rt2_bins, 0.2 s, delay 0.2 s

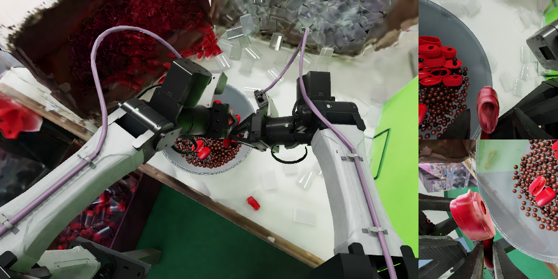R 373 24 195, -14 83 -54, 16 -52 -84, 7. L 392 49 214, 49 -47 -73, -3 -85 52, 35. Camera 153 1 752, 32 12 -94, 33 -94 -1

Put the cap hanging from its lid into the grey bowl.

0 128 128 128 128 128 128 255 128 128 128 128 128 128 159
